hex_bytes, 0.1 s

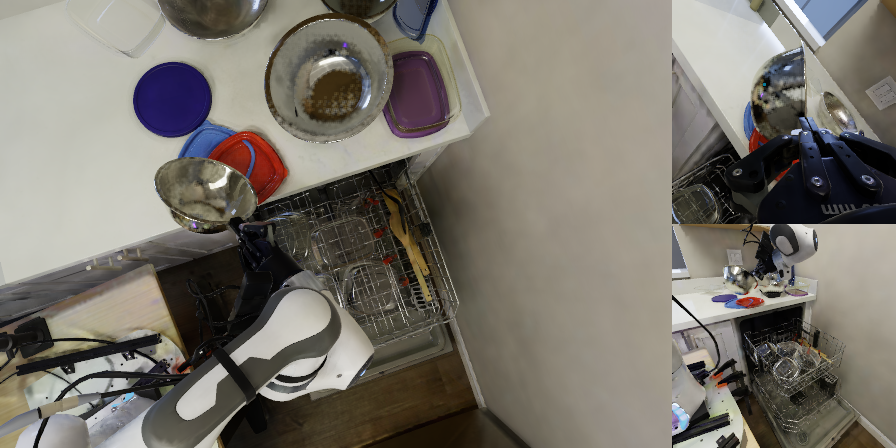R -181 775 87, -63 37 68, 35 -64 68, 3. Camera 979, 0 99 11, 100 0 0

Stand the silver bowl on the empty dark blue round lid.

80B8218B77CA7FE77EFEC
